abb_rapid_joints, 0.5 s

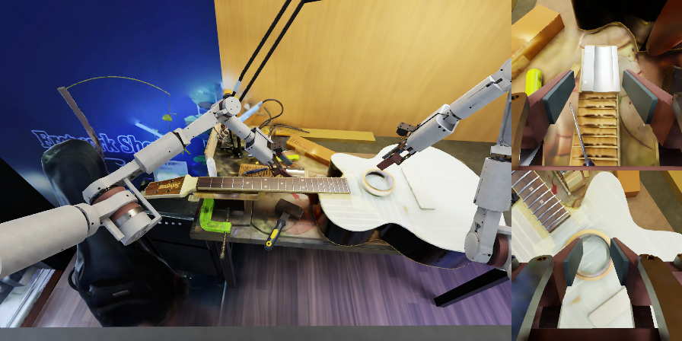R joints 147 -68 -88 -89 40 132 -37, 585 -369 206, 22 26 -94, 76 -65 0, 33. L joints -140 -104 135 -48 -62 68 59, 672 -121 73, -5 -70 -72, -100 9 -1, 57. Torso joints 622. Base. Head 0 48. Camera 113 -1 696, 67 -1 -75, 0 -100 0
T_ROB_R: MoveAbsJ [146.7,-68.2,-87.9,-89.1,40.1,132.3,-36.9], vmax, fine, tool0;
T_ROB_R: g_MoveTo 33.2;
T_ROB_L: MoveAbsJ [-140.0,-104.3,135.0,-47.9,-61.9,67.6,59.0], vmax, fine, tool0;
T_ROB_L: g_MoveTo 56.8;
Set_torso [622.2];
Set_base [0.0,0.0,0.0];
Set_head [0.0,47.9];

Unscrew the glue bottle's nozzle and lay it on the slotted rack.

T_ROB_R: g_MoveTo 34.3;
T_ROB_L: MoveAbsJ [-145.0,-100.7,136.6,-54.6,-64.3,75.7,58.1], vmax, fine, tool0;
T_ROB_L: g_MoveTo 58.5;
Set_head [0.0,47.8];
